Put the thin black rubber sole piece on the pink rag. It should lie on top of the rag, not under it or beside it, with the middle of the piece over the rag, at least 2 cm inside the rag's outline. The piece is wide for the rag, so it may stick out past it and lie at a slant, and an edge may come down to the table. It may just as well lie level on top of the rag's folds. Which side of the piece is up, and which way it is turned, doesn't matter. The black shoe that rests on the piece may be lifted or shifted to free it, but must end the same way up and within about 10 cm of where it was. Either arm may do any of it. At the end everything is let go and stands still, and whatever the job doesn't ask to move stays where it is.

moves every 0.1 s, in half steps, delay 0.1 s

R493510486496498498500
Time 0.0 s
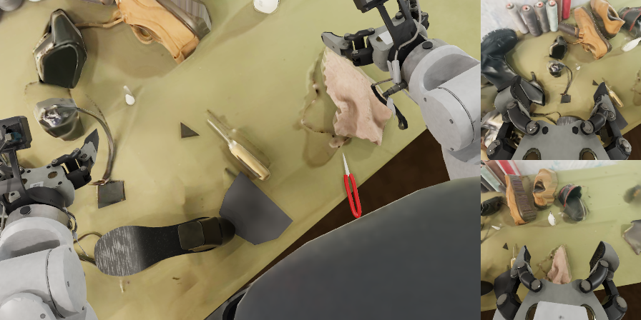C580 R543706340459557571586500550121e599702230 L434704293484559579597497522121e468698175

R487518472495496496500
R475534444491492491496
R465546424485490489495
R457554407482488487494
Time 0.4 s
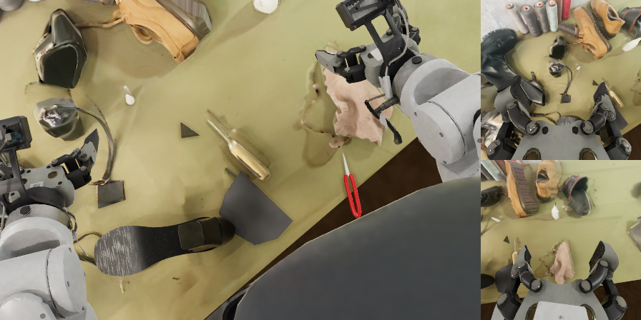C580 R539712331460564565584498554117e600701226 L434704293484559579597497522121e468698175

R451558400480486486500
R451560398480484486495
R451560398480484486500
R451560396480486486494
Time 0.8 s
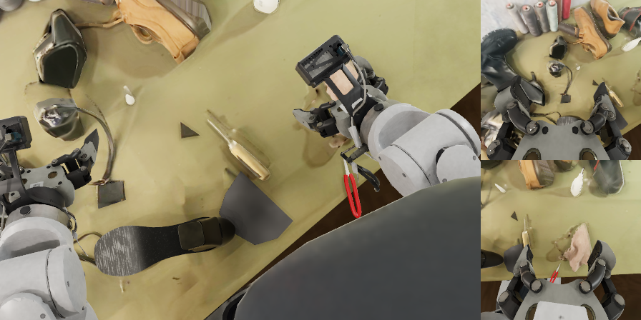C580 R530724311462577552578497563111e600701220 L434704293484559579597497522121e468698175

R450562395480486486500
R450562395480486486494
R451562396480486486500
R451562396481484484495
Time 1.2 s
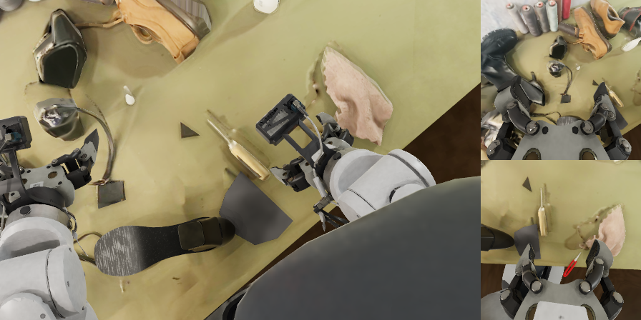C580 R521736290466587537571498570104e597700215 L434704293484559579597497522121e468698175

R451562396479484484500
R457552412482488487500
R466544431485490489500
R476534451490492489500e465498481
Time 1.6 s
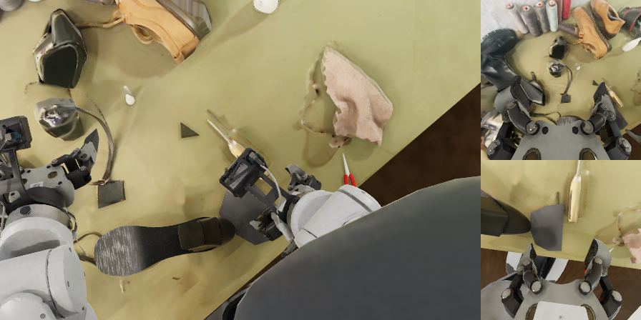C580 R513748272473594523564499577102e592700212 L434704293484559579597497522121e468698175

R481524465493494492500e465496480
R486512478495496497500
R495504491
hold
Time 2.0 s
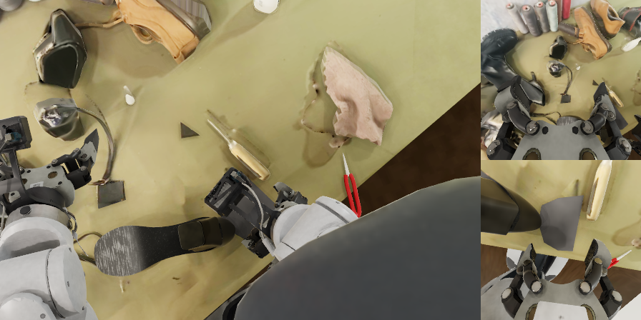C580 R511751268476595519562500579101e588700210 L434704293484559579597497522121e468698175

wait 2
R492518498
R486536498
R488540497
R490536498500498500500
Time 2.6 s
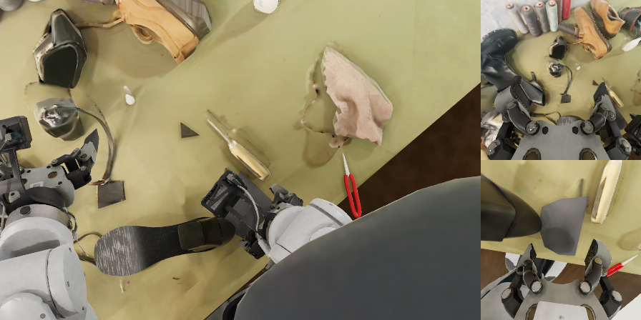C580 R509756268476595519561499579101e587700210 L434704293484559579597497522121e468698175

R496526500e488496488
R500518500e487496485
R501510498
R500504500
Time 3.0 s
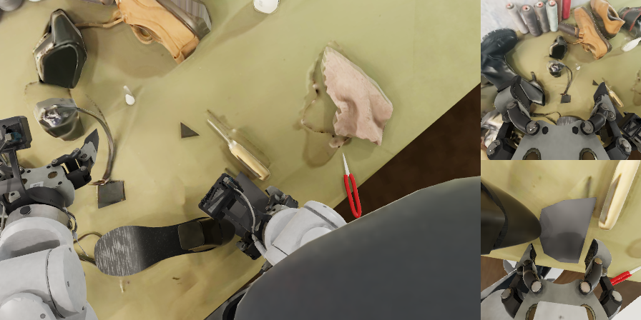C580 R508760268476595519560499580101e586699209 L434704293484559579597497522121e468698175

hold
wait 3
R502500501500500500492
R502500501500500500492
R502500501500500500484
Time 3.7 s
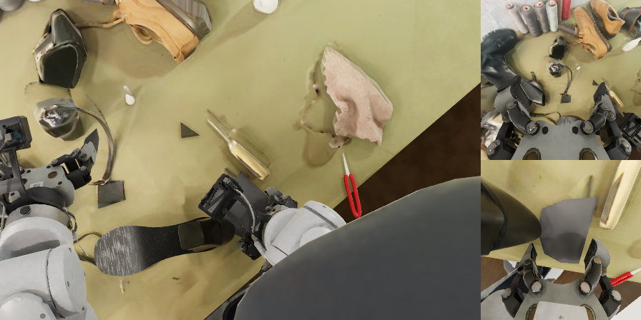C580 R508760268476595519560500580095e586699209 L434704293484559579597497522121e468698175

R502502501500500500484
R504502500501500498484
R506504501499500497484
R511504496499498497484
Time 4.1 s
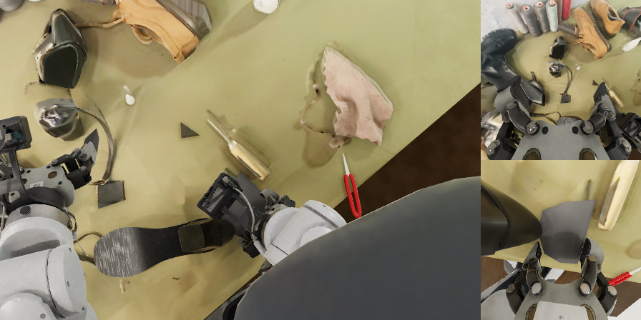C580 R507759268475595519560500580077e586699209 L434704293484559579597497522121e468698175

R514504493499494497484
R524504491499488497492
R529504489498486499492e520494485
R536504488498484499492e525492483
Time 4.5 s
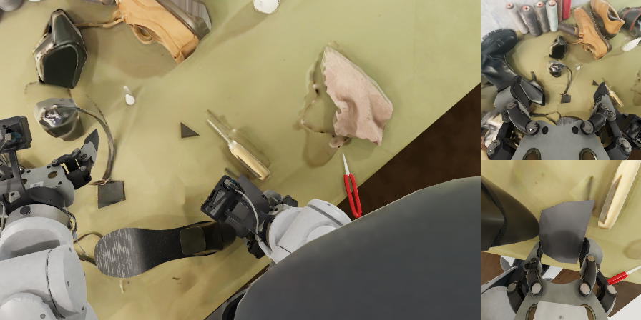C580 R510759267474595517554500584076e589699208 L434704293484559579597497522121e468698175

R540504485499482497490
R540490485499484497490
R539474487499486497490
R524450496501492503490
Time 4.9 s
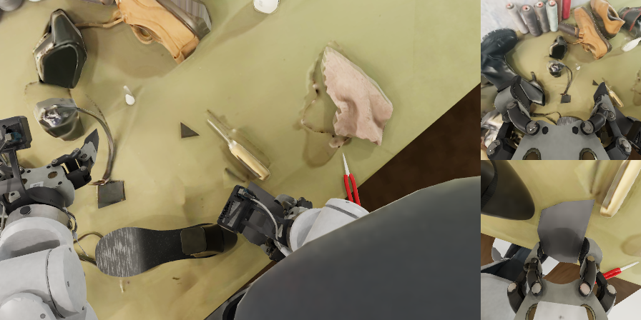C580 R517757265473595513544500590075e594698206 L434704293484559579597497522121e468698175

R515438500504498506490
R508444502506500507490e505490476
R507458499504498506490e501490474
R503478497
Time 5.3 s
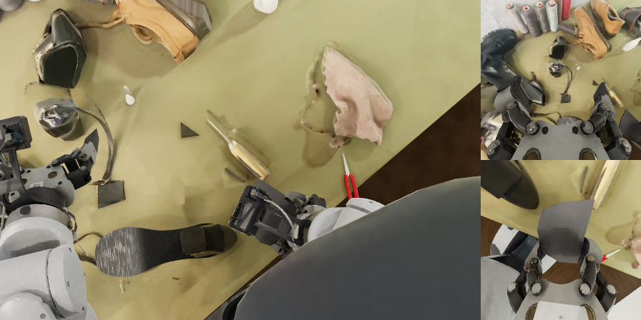C580 R519746265469594516542499591075e597697204 L434704293484559579597497522121e468698175

R501492498
hold
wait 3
R508494515499504502490
R519490531501508503490
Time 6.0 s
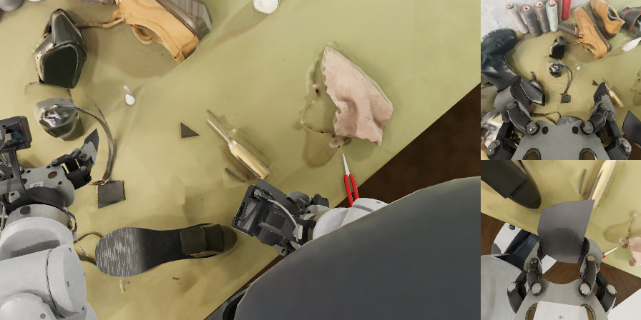C580 R520745266468593515543500590075e597696203 L434704293484559579597497522121e468698175

R534488560503514503490
R544486576501514503490
R559492596501516498490
R565496607500516496490e484520550
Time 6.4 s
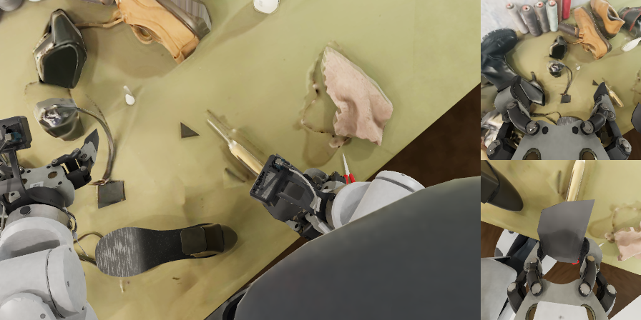C580 R528743279467593518551502586075e597698208 L434704293484559579597497522121e468698175

R568500611501514494490
R565498612500516496490
R565498612500516496490
R579500620503512488490
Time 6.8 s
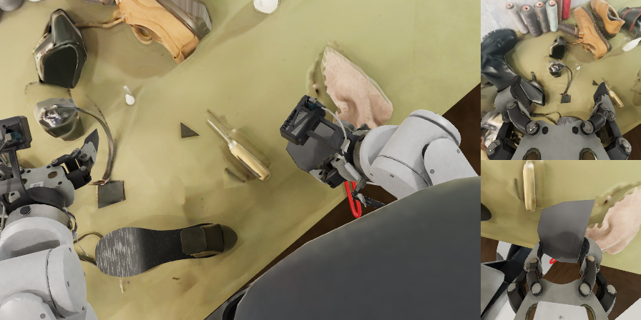C580 R540743299471594518560503580075e600700223 L434704293484559579597497522121e468698175

R567500602502512492490e558484602
R560498590502510492490
R545506565499508493490
R531512547497506492490e522484557
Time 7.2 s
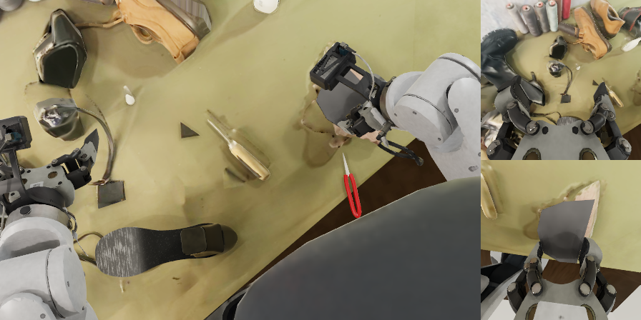C580 R551744316477595520566500575075e610698240 L434704293484559579597497522121e468698175

R517518525494502493490e529480551
R514518517495500491490
R507516508497500492490
R503510503e524482529
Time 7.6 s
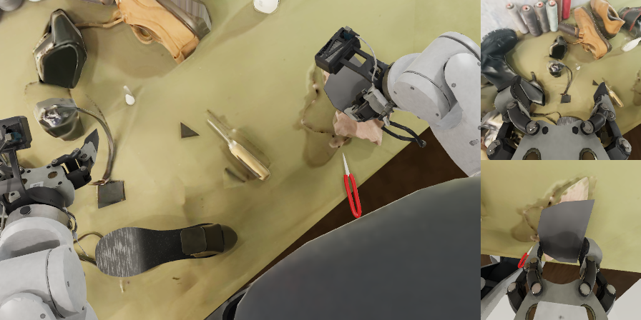C580 R553747319481597516566500575075e613696247 L434704293484559579597497522121e468698175

R501504503e526482525
R511502505
R505502504
hold
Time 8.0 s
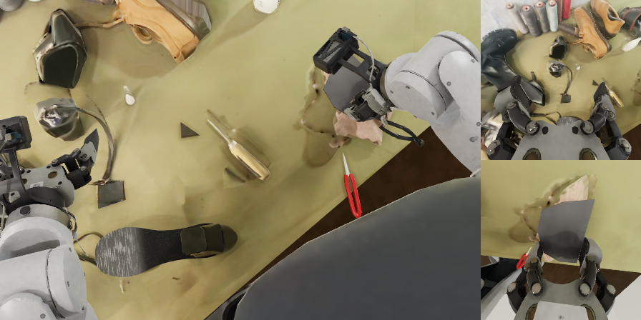C580 R553748319482597516566500575075e615694250 L434704293484559579597497522121e468698175

hold
hold
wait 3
R500500500498500499533
R500500500498500499533
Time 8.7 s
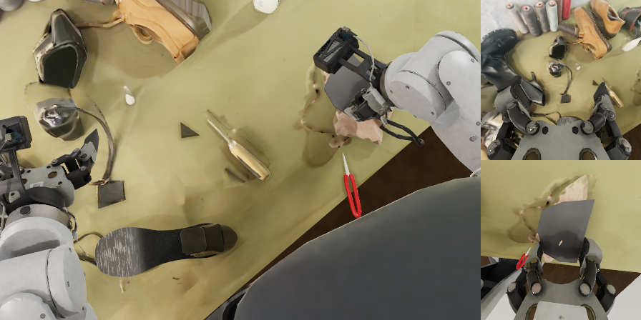C580 R553748320483597516566500575083e615694250 L434704293484559579597497522121e468698175

R498498499500500500524
R499500497500500500506
hold
hold
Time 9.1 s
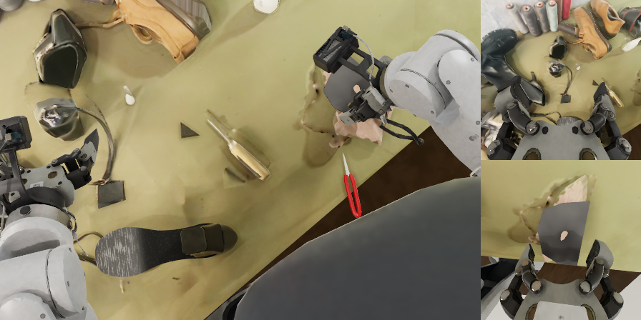C580 R553748320482597516566500575107e616694250 L434704293484559579597497522121e468698175

hold
R500490500503500503500
R500478500506500507500
R501460503510500511500e547476500
R503450503513500515500e559466501
R509436504517500515500
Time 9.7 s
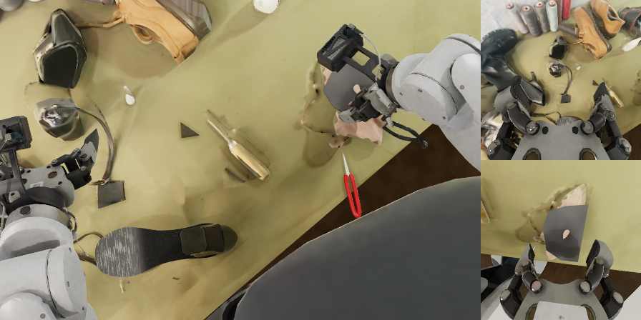C580 R552741320474594522566501575107e621691248 L434704293484559579597497522121e468698175

R508426502520500518500
R504438502517500517500e550468482
R504458500512500512500e545466492
R508478502507500503500
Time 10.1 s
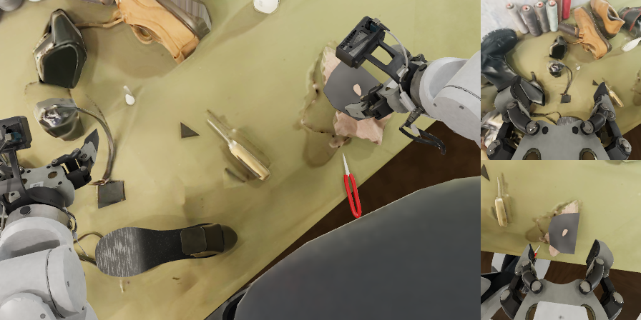C580 R552728320463587532567501575107e630686246 L434704293484559579597497522121e468698175

R507494499
hold
hold
R501498503
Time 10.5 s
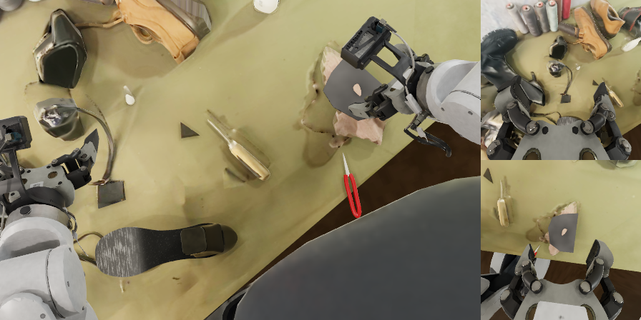C580 R552728320463587533567500575107e632684245 L434704293484559579597497522121e468698175

R501498503
hold
hold
hold
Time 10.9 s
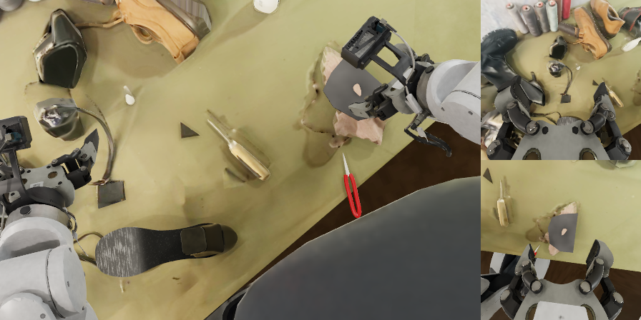C580 R553728320463587533567500574107e632684245 L434704293484559579597497522121e468698175

hold
hold
hold
hold
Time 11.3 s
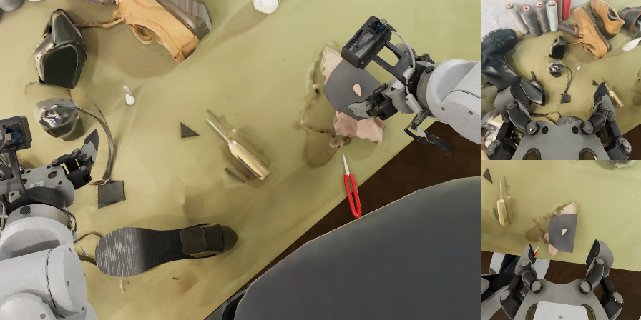C580 R553728320463587533567500574107e632684245 L434704293484559579597497522121e468698175

hold
hold
hold
hold
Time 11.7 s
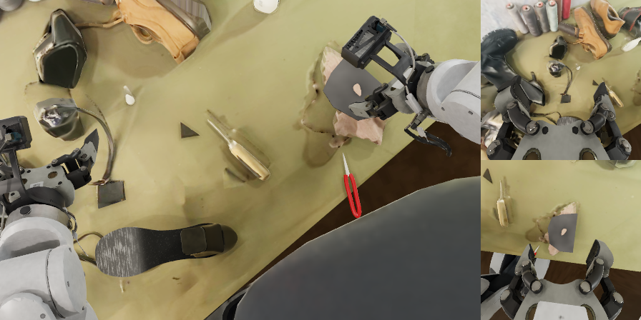C580 R553728320463587533567500574107e632684245 L434704293484559579597497522121e468698175

done
